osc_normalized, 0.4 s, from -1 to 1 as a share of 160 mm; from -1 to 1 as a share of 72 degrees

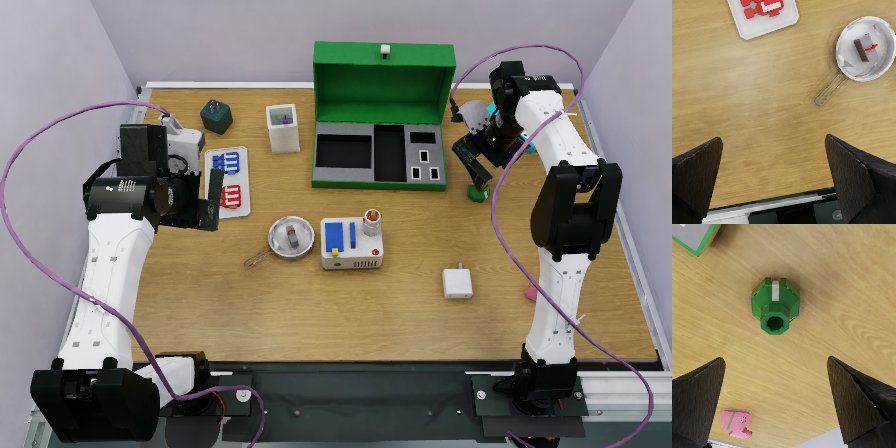R 441 -282 85, 14 11 -98, 64 -77 0, 82. L 269 301 205, 57 -9 -82, -15 -99 0, 82. Camera -172 50 947, 49 0 -87, 0 -100 0

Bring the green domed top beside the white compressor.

[0.048, 0.031, -0.265, -0.001, 0.002, -0.023, -1.00, 0.007, 0.000, 0.012, -0.001, -0.007, 0.002, -1.00]
